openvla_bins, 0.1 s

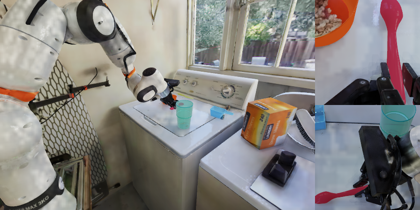R 107 12 944, 43 51 75, 77 22 -60, 18. Camera 431, -6 -91 -40

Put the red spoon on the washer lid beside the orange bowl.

128 128 128 128 128 128 0
